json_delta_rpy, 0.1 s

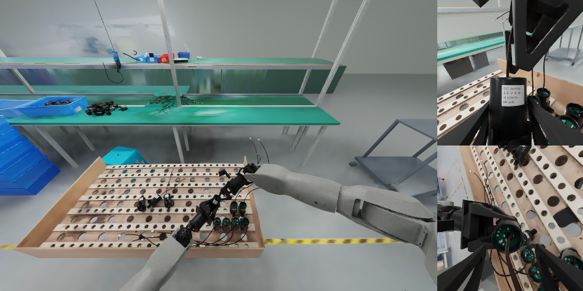R 552 40 258, -18 67 -72, 76 -37 -54, 65. L 534 77 216, 78 -62 -8, -62 -77 -13, 48. Base. Camera 157 59 927, 77 0 -64, 0 -100 0

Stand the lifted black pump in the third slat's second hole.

{"right": {"position": {"x": -9.1, "y": 6.5, "z": -11.1}, "rotation": {"roll": -0.1, "pitch": 0.7, "yaw": 0.4}, "grip": 0.73}, "left": {"grip": 0.38}}
